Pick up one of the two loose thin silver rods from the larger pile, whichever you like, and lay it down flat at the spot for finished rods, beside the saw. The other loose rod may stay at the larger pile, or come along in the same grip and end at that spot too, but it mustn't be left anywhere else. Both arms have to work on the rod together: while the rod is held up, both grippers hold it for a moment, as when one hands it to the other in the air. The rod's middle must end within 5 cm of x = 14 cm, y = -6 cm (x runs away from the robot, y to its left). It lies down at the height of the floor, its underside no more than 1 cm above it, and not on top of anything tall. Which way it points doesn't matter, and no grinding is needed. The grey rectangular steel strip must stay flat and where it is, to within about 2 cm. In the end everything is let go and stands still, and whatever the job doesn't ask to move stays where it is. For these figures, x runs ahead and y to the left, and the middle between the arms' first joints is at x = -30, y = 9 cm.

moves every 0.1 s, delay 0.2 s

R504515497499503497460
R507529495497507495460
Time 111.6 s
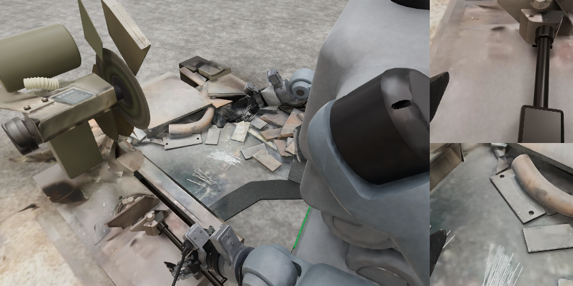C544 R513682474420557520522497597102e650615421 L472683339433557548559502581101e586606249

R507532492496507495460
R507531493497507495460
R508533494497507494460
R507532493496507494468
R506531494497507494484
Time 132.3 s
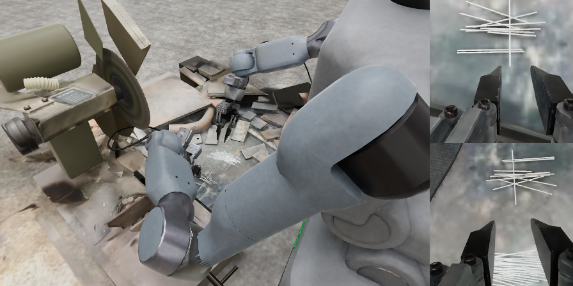C544 R503702460473582449412500547029e600605468 L481712422523588542588501452022e484623306

hold
hold
hold
hold
hold
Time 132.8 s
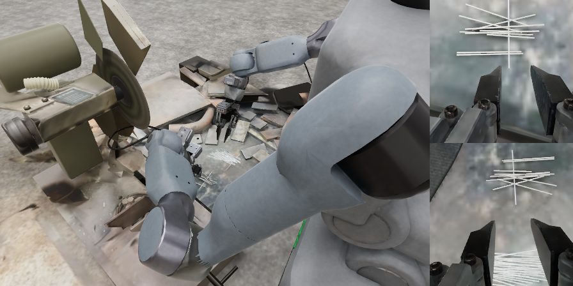C544 R503702460473582449412500547029e600605468 L481712422523588543588501452022e484623306

hold
hold
hold
hold
hold
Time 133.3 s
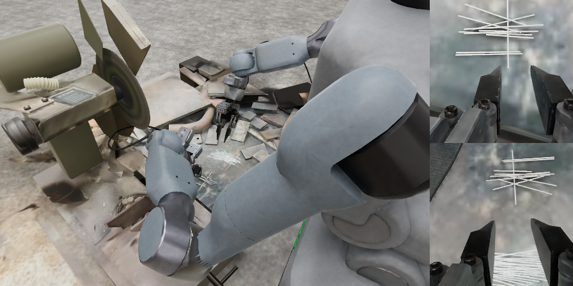C544 R503702460473582449412500547029e600605468 L482712422523587543588500452022e484623306

hold
hold
hold
hold
hold
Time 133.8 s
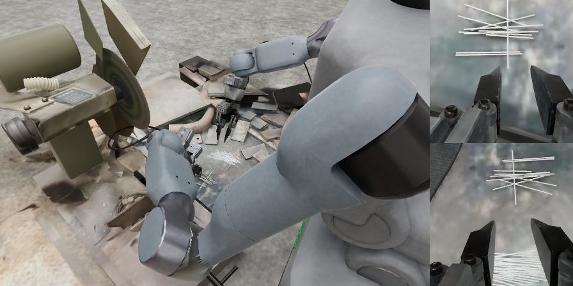C544 R503702460473582449412500547029e600605468 L482712422523587543588500452022e484623306

done
